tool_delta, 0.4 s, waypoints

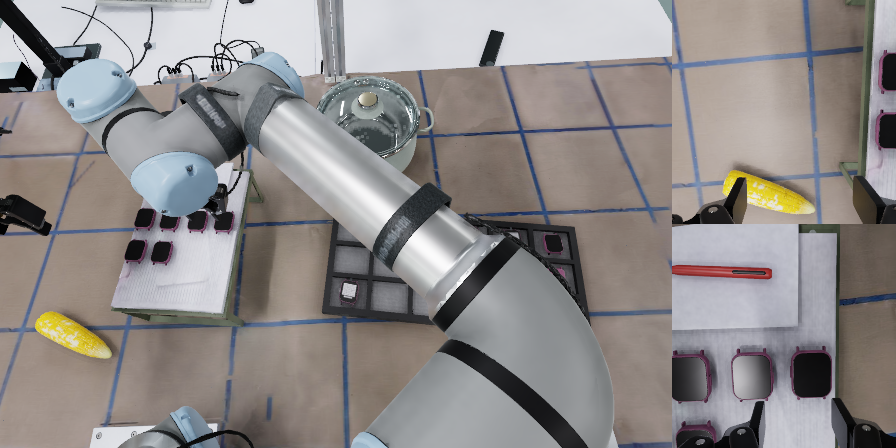R -276 604 297, 0 100 0, 100 0 -6, 49. L -548 538 244, 0 100 0, 100 0 -6, 75. Camera 813, -5 91 41, 100 5 0

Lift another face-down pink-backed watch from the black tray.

R584684539500500501501 L500500500500500500499
